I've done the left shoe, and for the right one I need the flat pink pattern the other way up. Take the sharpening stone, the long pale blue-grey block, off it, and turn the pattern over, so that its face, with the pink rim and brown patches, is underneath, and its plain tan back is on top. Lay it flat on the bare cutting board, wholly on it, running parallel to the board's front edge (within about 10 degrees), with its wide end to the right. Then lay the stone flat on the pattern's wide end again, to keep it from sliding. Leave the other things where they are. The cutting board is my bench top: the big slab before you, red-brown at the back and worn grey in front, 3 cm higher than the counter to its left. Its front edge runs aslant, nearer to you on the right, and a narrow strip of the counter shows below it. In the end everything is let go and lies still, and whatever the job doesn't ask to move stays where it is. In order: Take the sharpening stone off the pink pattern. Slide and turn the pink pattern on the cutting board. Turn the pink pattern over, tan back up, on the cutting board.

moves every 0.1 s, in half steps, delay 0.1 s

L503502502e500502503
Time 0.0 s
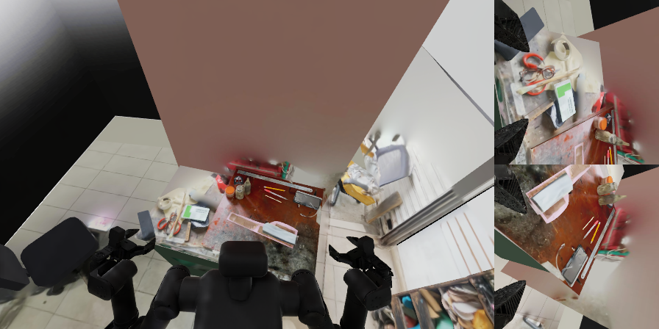C550 R615745348473560576593497536095e600757252 L395747353532558574592500460095e406758257

L508504509500502497500e502504507
L519508518501506493500e503510515
L528514529503510490500e508514522
L540518539504512485500e512520530
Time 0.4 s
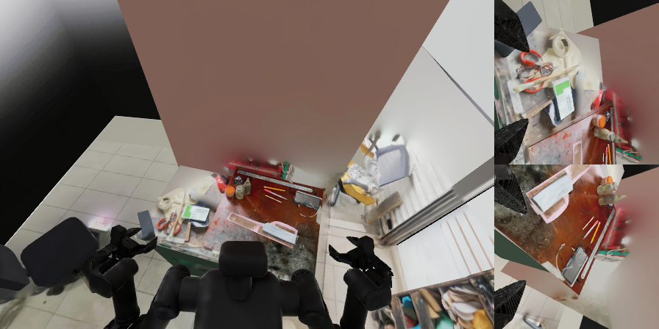C550 R615745348473560576593497536095e600757252 L397748355535558574591499459095e406759258

L551520548504514482500e513522538
L565518556504518482500e514524547
L578518562505520481500e519524553
L592516567506524479500e523526559
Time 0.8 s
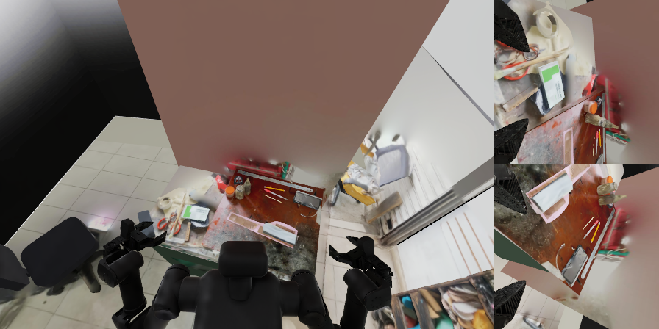C550 R615745348473560576593497536095e600757252 L407752364548552571586490449095e409763265

L605512570506528479500e524524567
L618506573505530481500e526520574
L635500571505532481500e528518578
L648494568506536482500e531514580
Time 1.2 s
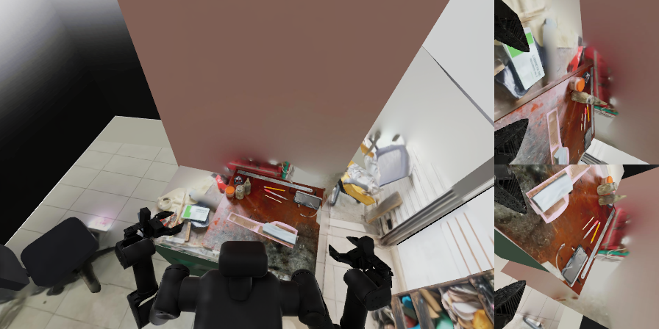C550 R615745348473560576593497536095e600757252 L428756378567541562573480434095e413768278

L661488561507538485500e533508584
L670482553507540488500e535502588
L678476539507542491500e536496590
L683474527507544495500e538490591
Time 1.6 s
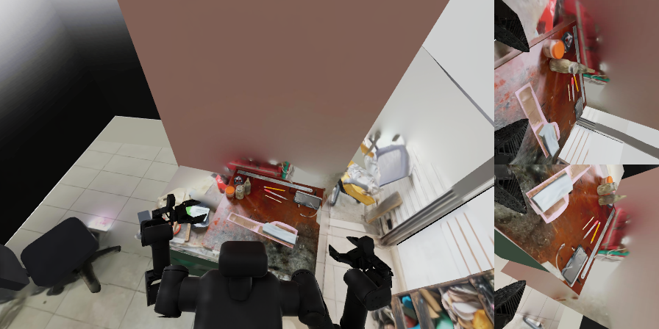C550 R615745348473560576593497536095e600757252 L464754392586530541548477415095e421769297

L685472511508544499500e538484591
L683474497510544503500e539478587
L680482482509544507500e538472584
L670488471510542510500e538466581
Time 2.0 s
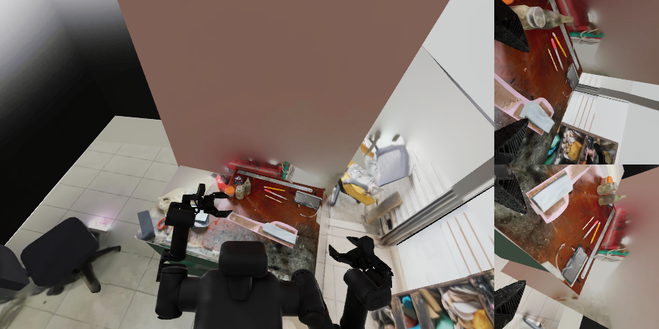C550 R615745348473560576593497536095e600757252 L496750393594528517523481405095e427767312

L659496460510540513500e537462575
L645508452511538519500e535458571
L629518446511536521500e535456566
L613528444513534523500e534454560
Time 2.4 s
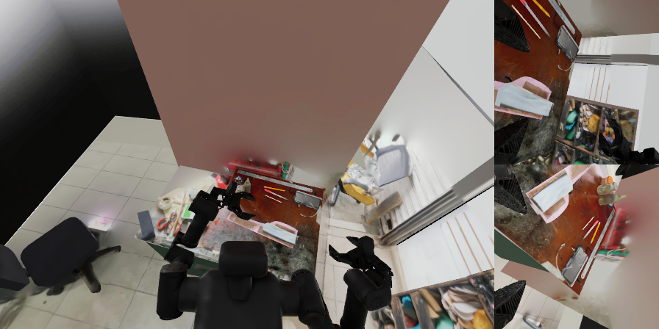C550 R615745348473560576593497536095e600757252 L532750385592538490494489401095e436759329

L593538446514532524500e532454553
L577546451513528526500e528454548
L562550457513524526500e525456543
L546554465514520524500e523458536
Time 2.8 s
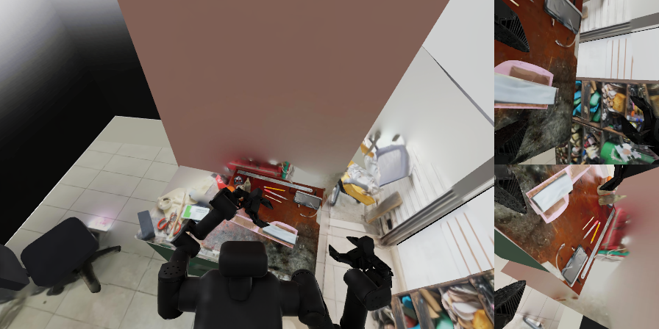C550 R615745348473560576593497536095e600757252 L549757375582553477476494403095e441751338

L532554472514518524500e519460530
L520554478513516523500e519464528
L514546486512512520500e515468522
L506542492509508517500e514472518
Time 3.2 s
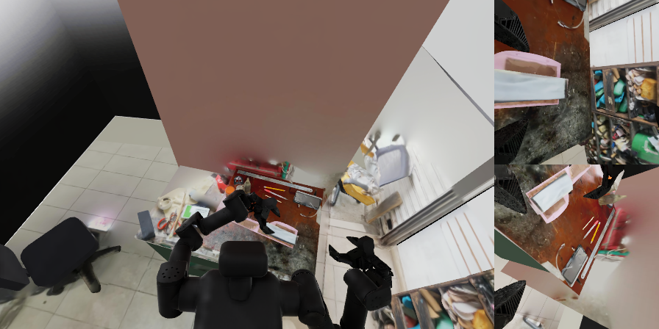C550 R615745348473560576593497536095e600757252 L556768369568568473464498407095e445743345

L502532494507508513500e510476516
L500524497507506511500e507484511
L500514500505502507500e505490507
L502506501e503496502
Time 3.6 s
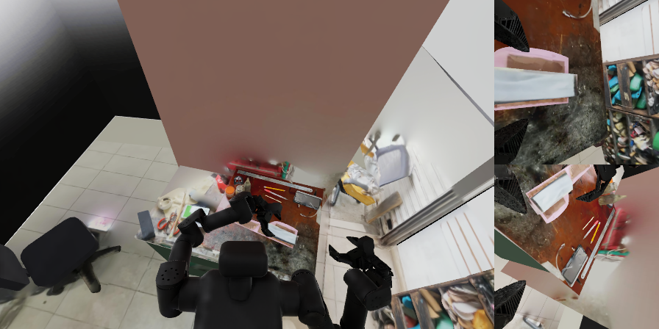C550 R615745348473560576593497536095e600757252 L557776367560576473459500409095e447739348

hold
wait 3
L502510497500500500494
L507522495500502500494
L505522494500502500495
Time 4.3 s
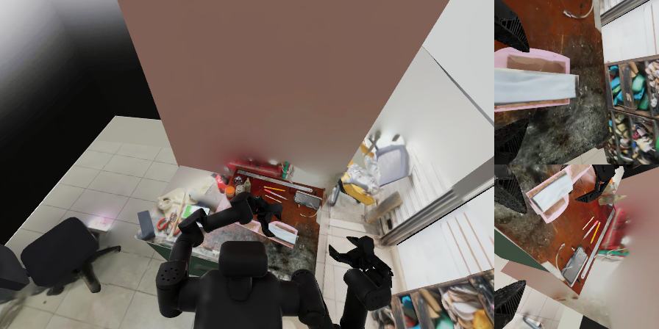C550 R615745348473560576593497536095e600757252 L557777368559576474459500409093e448739348

L505524494499500502492
L508526493500500500494
L505522494498500499495e496496502
L505522494497500500492e495494503
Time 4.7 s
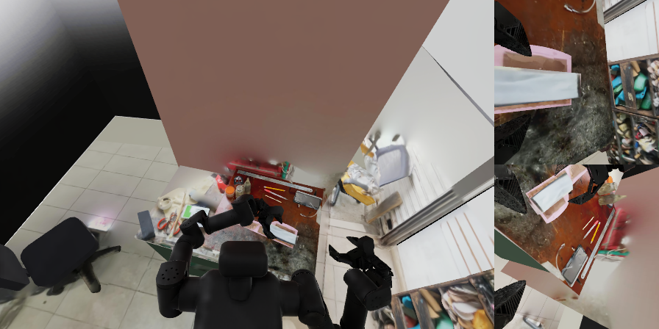C550 R615745348473560576593497536095e600757252 L559782366559576473459500409086e448740347

L502524501502500501493
L504520495500500500495
L502510494499500502460
L501504498500500500460
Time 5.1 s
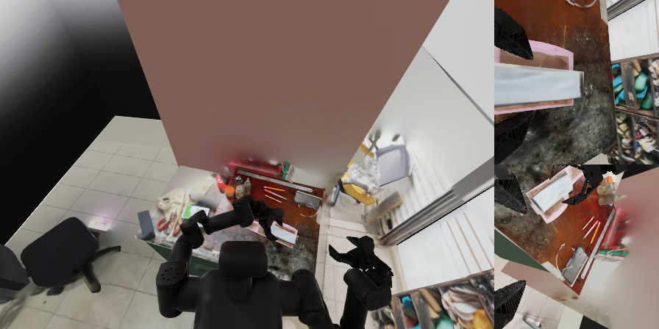C550 R615745348473560576593497536095e600757252 L559786366559576473459500409075e448740347

L500500500500500500460
L500500500500500500460
L500500500500500500460
L500500500500500500460
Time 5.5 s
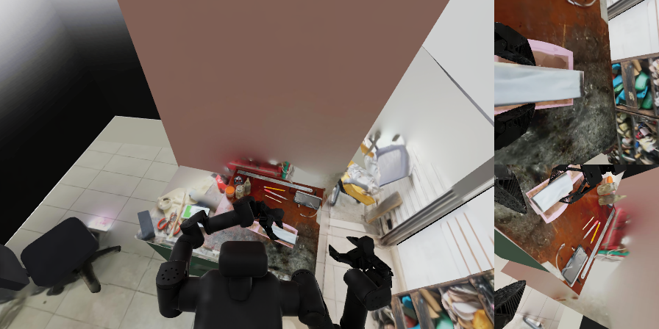C550 R615745348473560576593497536095e600757252 L560786366559576473459500409058e448740347

L500488500
L500474500
L489440501
L480412502e477452525
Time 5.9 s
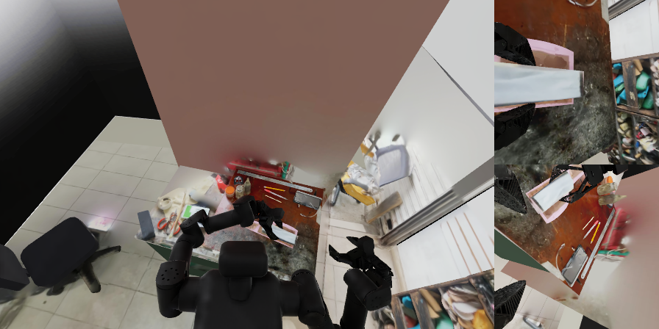C550 R615745348473560576593497536095e600757252 L559785365558577473459499409058e448739347

L451410504e449452523
L424420506504502498490
L410428501502504497490
L410428498
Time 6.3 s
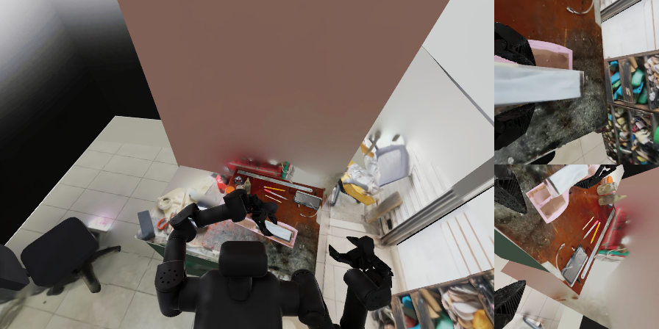C550 R615745348473560576593497536095e600757252 L549770364558577472458498409058e439732351

L410430498503502500490
L411430496503504500490
L410432498
L410432498502502497490
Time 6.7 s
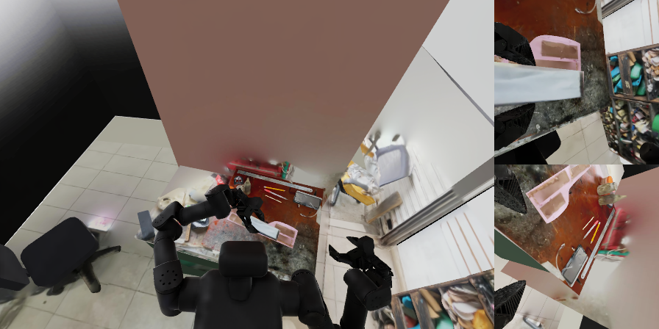C550 R615745348473560576593497536095e600757252 L528755362557577470455498411058e422725349

L410432498502504497490
L408432497
L407432498504502498490
L408432497
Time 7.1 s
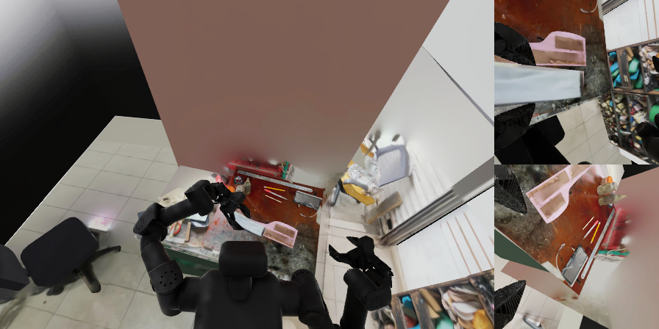C550 R615745348473560576593497536095e600757252 L509743360556576468453498412058e407719343

L410434498503502500490
L408434497
L448458502e460466471
L485484506e483480486
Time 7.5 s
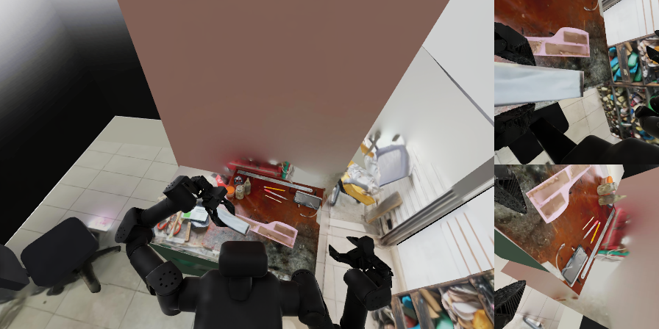C550 R615745348473560576593497536095e600757252 L491731359556576467451498413058e396713336

hold
hold
L499496502
L499496502
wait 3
R496502505e500500503
R485510519500494500500e504502508
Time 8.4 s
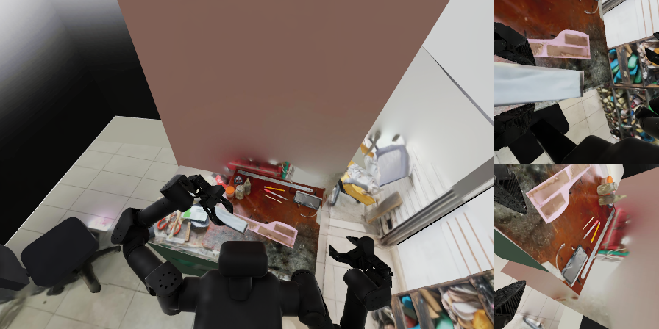C550 R615745348473560576593497536095e601757252 L490730360556576468452499413058e394711335

R470518538500486500500e505504517
R452526554500478500500e510506526
R433534569502472501500e510506533
R414538577504468501500e509508537
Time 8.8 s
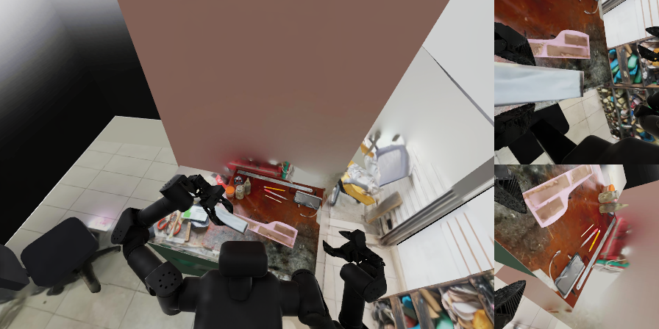C550 R608750357464559572588496546095e602757256 L490730360556576468452499413058e394711335

R396542581504466501500e511508541
R378544580503464502500e512506546
R361546573505462504500e513504548
R349546562506462505500e510504546
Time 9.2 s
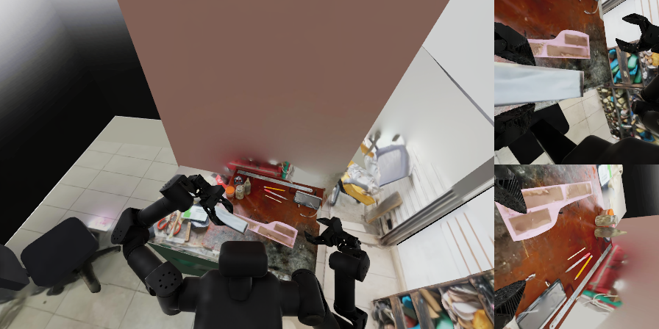C550 R585759373447556564575495566095e603759264 L490730360556576468452499413058e394711335

R343546547504464508500e508504545
R344544533502466507500e508502545
R348542518502470507500e507500539
R357540504501474508500e507500533
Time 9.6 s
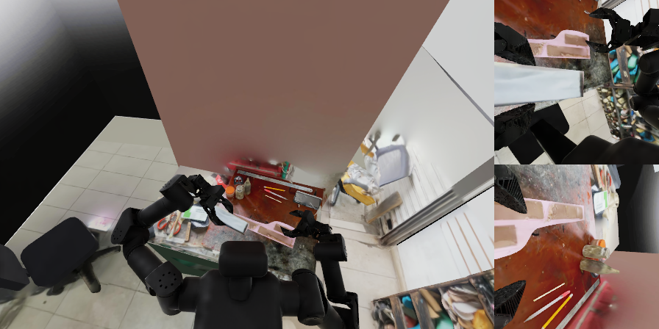C550 R558767382432552552559496581095e605760271 L490730360556576468452499413058e394711335

R372540491500476510500e506498528
R393536484499480507500e504498524
R417532483498486506500e502498520
R438522484499490504500e503498515
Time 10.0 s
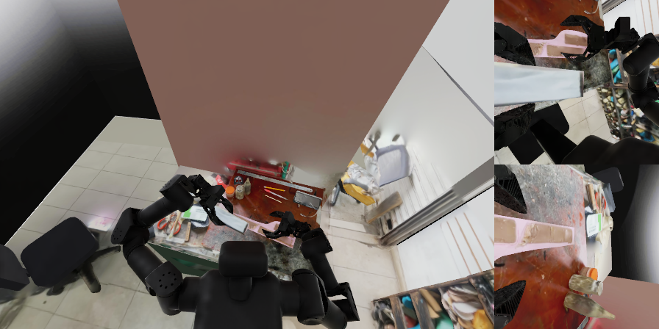C550 R529775381421546540544499590095e606759277 L490730360556576468452499413058e394711335

R466516491499494502500e503498510
R487506497e502500507
hold
hold
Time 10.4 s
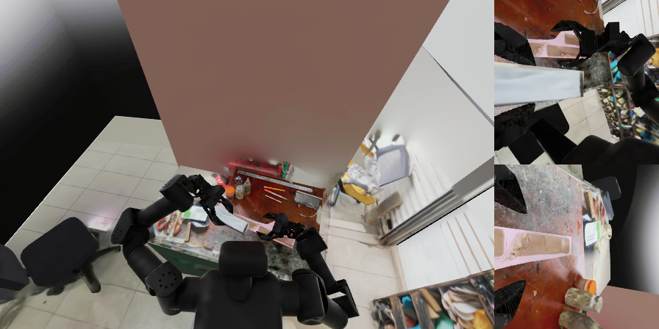C550 R523777380419545537541500591095e606759279 L490730360556576468452499413058e394711335

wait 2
R500512500500500500494
R500524500500500500494
R500528497498500499495
R500528497498500499492
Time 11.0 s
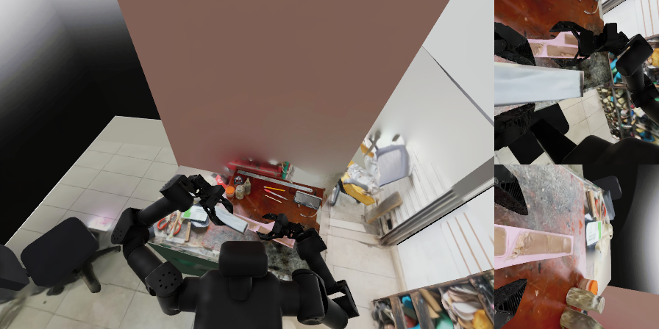C550 R523780380419545537541499591090e606759278 L490730360556576468452499413058e394711335

R500528497500500500494
R501522498
R500518497
R498518499
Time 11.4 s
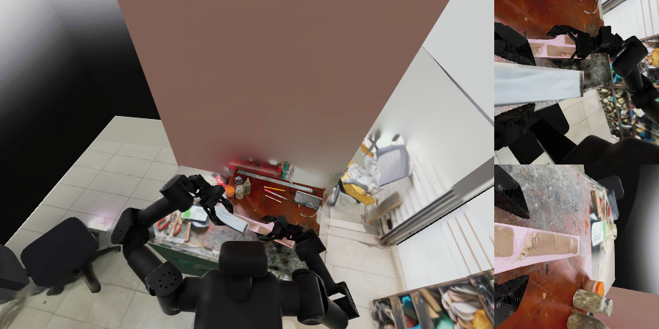C550 R523785380419546537541499591084e605760277 L490730360556576468452499413058e394711335

R498520499
R498520499
R498512499499500502470
R498506499497500500470
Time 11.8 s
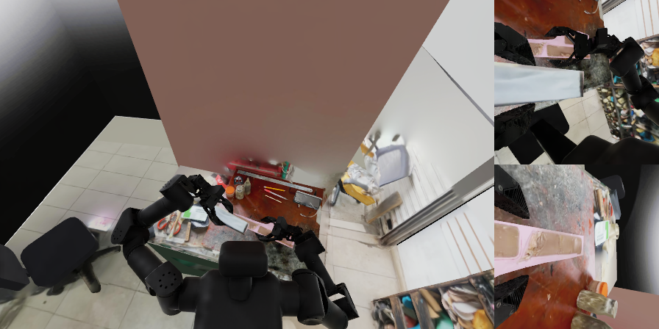C550 R523788380419545537541499591081e605760276 L490730360556576468452499413058e394711335

R500502500498500499476
R503508500498502499489
R503510500
R503510500
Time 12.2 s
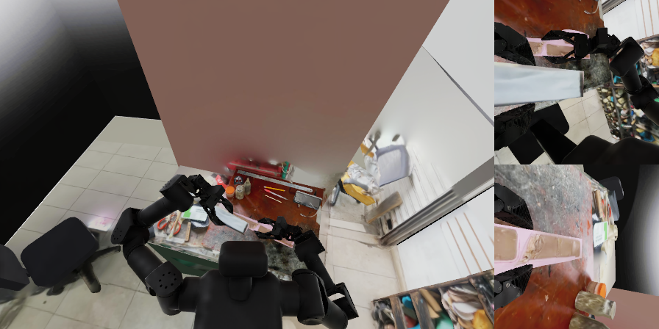C550 R522787380418545536540499592056e605760276 L490730360556576468452499413058e394711335

R504510498
R504510498
R504508495498506499500
R503506492498510499500
R501506488498514499500
R498506483497516500500
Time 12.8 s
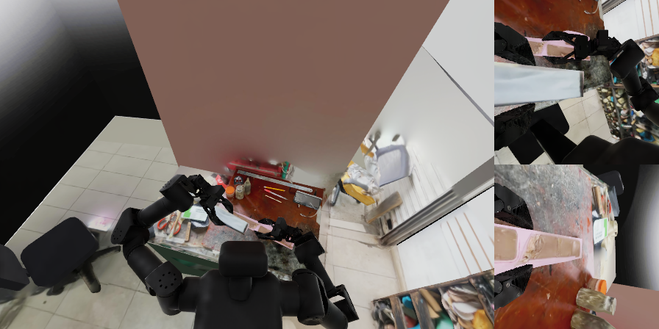C550 R522787380420545539544499590056e604760275 L490730360556576468452499413058e394711335

R495506478497520500500
R496506476497522500500
R494506472496522502500
R495506473496522502500
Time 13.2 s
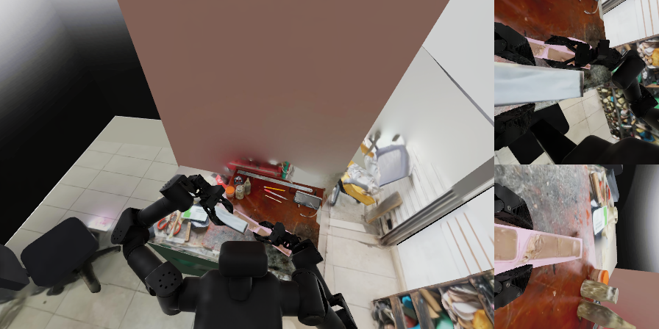C550 R522787377427545551556498583056e601761266 L490730360556576468452499413058e394711335

R494506475497522500500
R494506475497522500500
R491506473496520502500
R493506474496522502500
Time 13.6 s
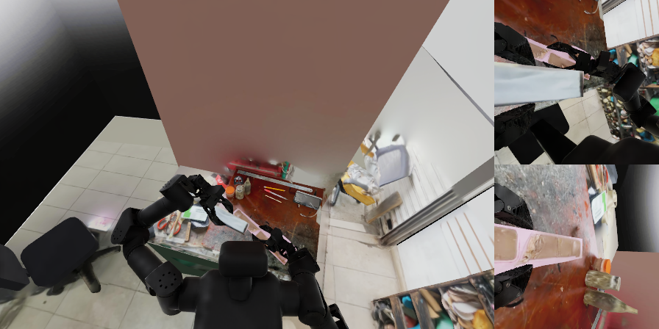C550 R522787374437545563571498571056e594762255 L490730360556576468452499413058e394711335

R494506475498522503500
R491506473498522503500
R493506474497522500500
R491506473496520502500
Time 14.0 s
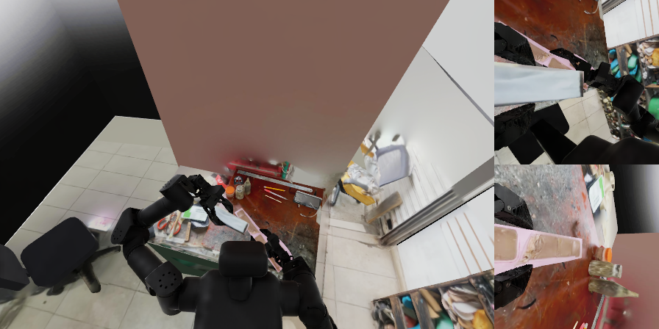C550 R522787370449545573582498558056e587761245 L490730360556576468452499413058e394711335

R493506474496520502500
R494506475498522503500
R491506475498520503500e486484469
R493506477496518502500e493486477
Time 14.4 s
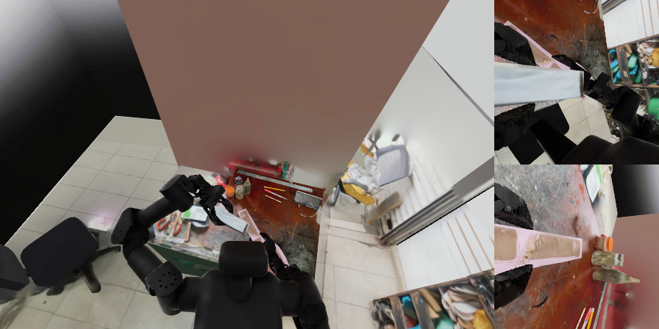C550 R522787367460545580589498546056e581759238 L490730360556576468452499413058e394711335

R493506479497512500500
R495506483497510500500
R496506489497506500524
R497506495499502502524e506498499
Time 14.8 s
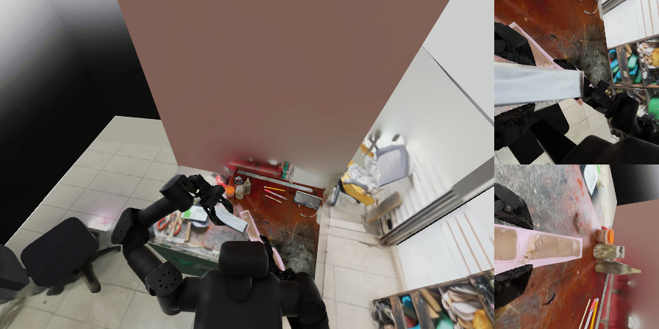C550 R521787364469545584594499535058e579756235 L490730360556576468452499413058e394711335

R500504497500500500519e509500502
R501502498498498499508
hold
R500496503
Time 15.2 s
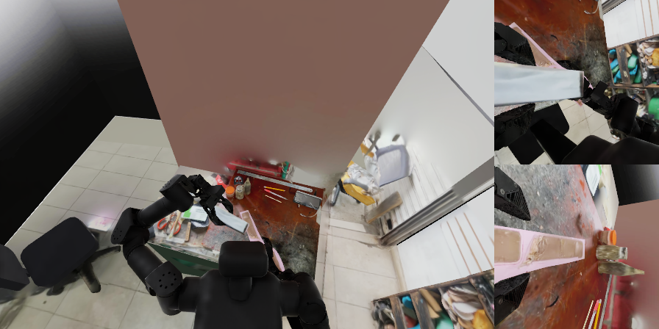C550 R521788363469546583593500535079e580756235 L490730360556576468452499413058e394711335

hold
hold
R502472494506500505500
R506446487513498510500
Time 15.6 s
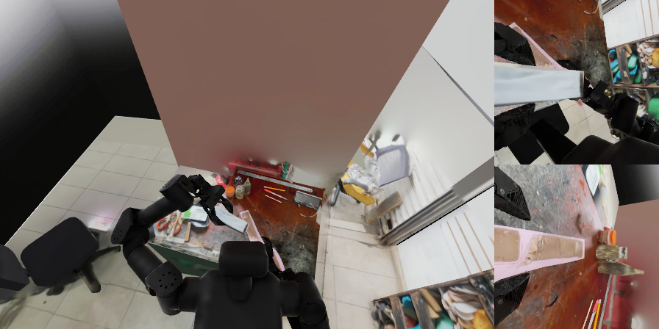C550 R521788363469546583593500536079e580757235 L490730360556576468452499413058e394711335

R515446461508498522500
R526454441502502532500
R536466432498504534507e529384421
R535472430497504536507e530380437
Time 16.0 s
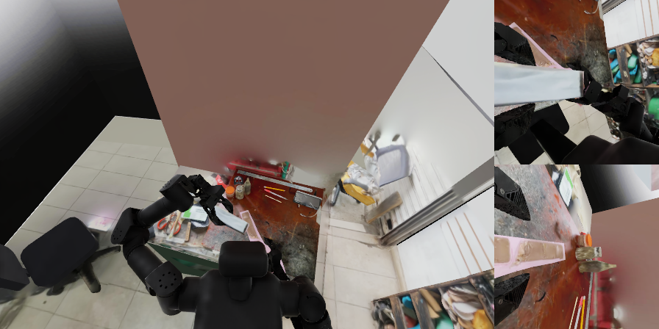C550 R523773357461531587592516536080e584742223 L490730360556576468452499413058e394711335

R532476431496502535509
R530480430494502533505
R525492446493502525505
R518504461492502517500
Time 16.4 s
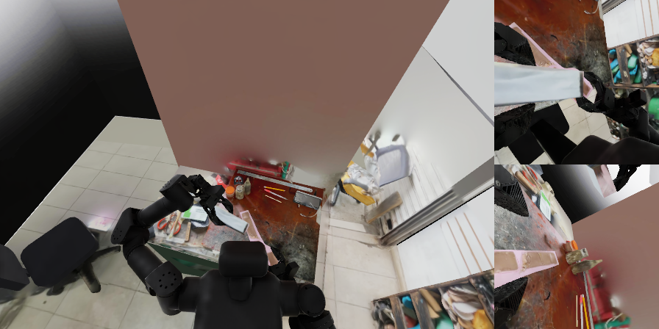C550 R529765344455520587585540535089e587721213 L490730360556576468452499413058e394711335

R515498471495502516500
R514496473495502516500e518462499
R512500479497502510500e520470503
R509500476496498512500
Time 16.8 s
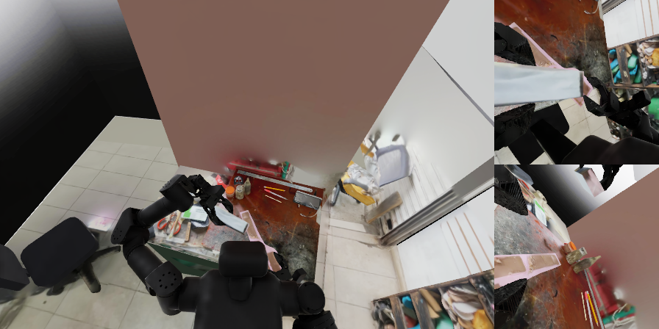C550 R532764339454517587580551532091e589712211 L490730360556576468452499413058e394711335

R511500473492500517500
R512502471492500517500
R512502471492500517500
R514504473492500517500
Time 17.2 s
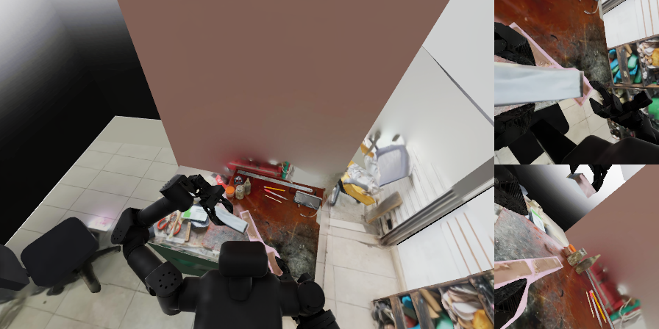C550 R534763334453514587573562529091e592706211 L490730360556576468452499413058e394711335

R514504473491500518500
R514506473491500518500
R511504476492500514500
R511508476490500515500
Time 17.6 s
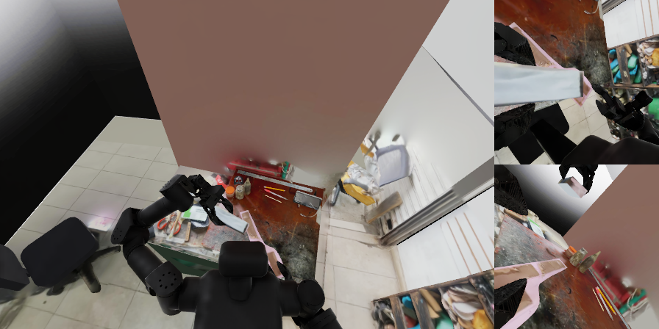C550 R537763329451512586563573525091e594700212 L490730360556576468452499413058e394711335

R513508474489500517500e530474516
R514510473488498519500e534472519
R509508476492498514500
R510510477490498513500
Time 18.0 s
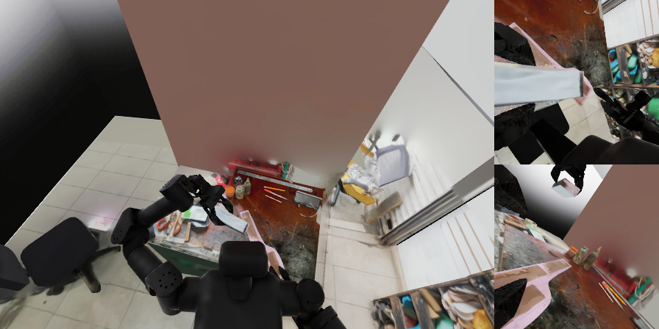C550 R540764325450512586553582520091e599696215 L490730360556576468452499413058e394711335

R513510477488500519500
R511512473488498519500
R507512478490498513500
R509512479490498513500
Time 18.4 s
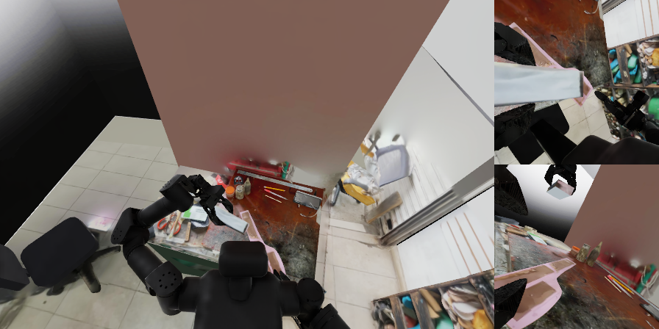C550 R542765321449511585543589514091e602693217 L490730360556576468452499413058e394711335

R510510477489498517500
R510512475488498516500
R509510479490498513500
R508510481491498511500
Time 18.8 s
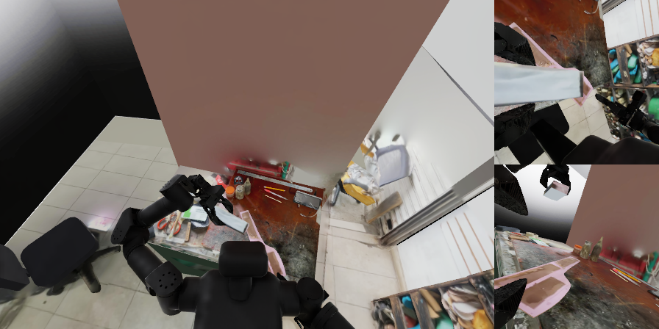C550 R545766317447512584533594508091e606690220 L490730360556576468452499413058e394711335

R506508482493498512500
R508508483493498512500
R507508485493498509500
R506506487493498509500
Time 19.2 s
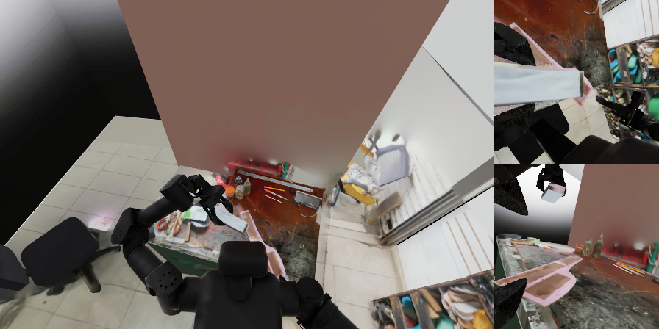C550 R547768314446511583524597503091e609688222 L490730360556576468452499413058e394711335

R504506488494500508500
R503506490496498505500
R503504490495498506500
R503504490495500506500
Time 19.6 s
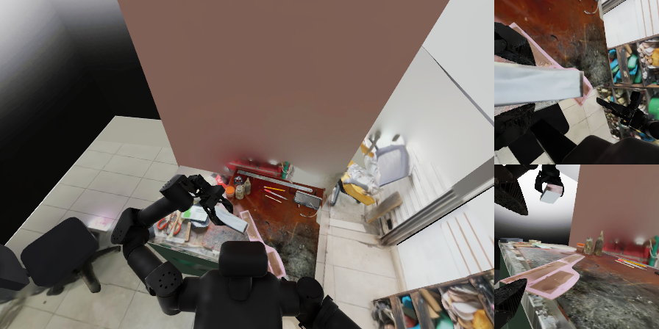C550 R548769312445511583518598499091e611687224 L490730360556576468452499413058e394711335

R503504490496500505500
R503504492496498505500
R503504492496498505500
R501504493496498505500
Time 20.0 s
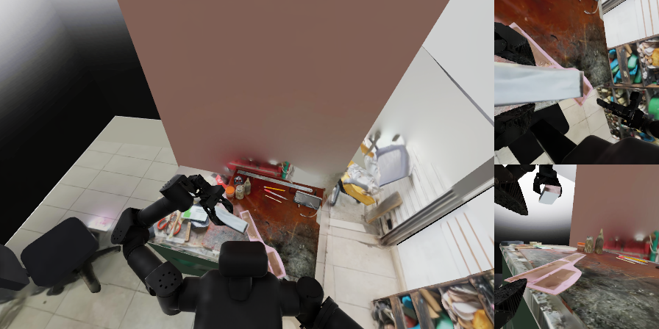C550 R549769311445511582514599496091e612687226 L490730360556576468452499413058e394711335

R501504493
R502502494498500503500
R502502494
R502502494498500503500
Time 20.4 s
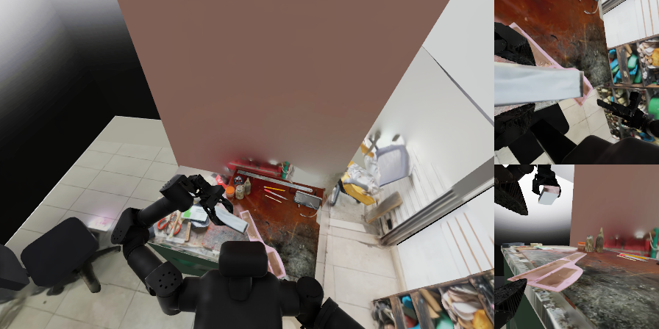C550 R549770310444511582512599494091e613686226 L490730360556576468452499413058e394711335

R502502494496498505500
R502504494
R502504494498500503500
R502502494
